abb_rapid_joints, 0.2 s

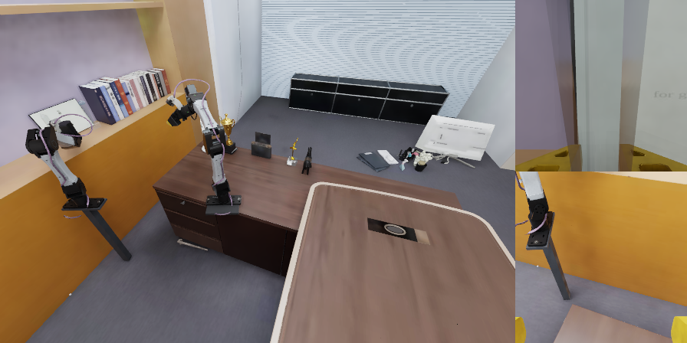R joints 27 86 109 -69 -52 -38, 231 -137 409, 3 90 -44, 100 -4 -1, 77. L joints 20 92 50 43 -50 0, 362 664 269, 35 94 2, 94 -35 2, 19. Camera -829 -583 908, 77 -1 -64, -2 -100 -1
T_ROB_R: MoveAbsJ [27.0,85.6,109.1,-68.7,-52.1,-38.1], vmax, fine, tool0;
T_ROB_R: g_MoveTo 77.2;
T_ROB_L: MoveAbsJ [19.8,91.7,49.8,43.1,-50.1,0.1], vmax, fine, tool0;
T_ROB_L: g_MoveTo 19.3;

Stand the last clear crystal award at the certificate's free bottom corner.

T_ROB_R: g_MoveTo 77.8;
T_ROB_L: MoveAbsJ [20.1,91.6,49.4,42.0,-49.8,0.0], vmax, fine, tool0;
T_ROB_L: g_MoveTo 12.9;
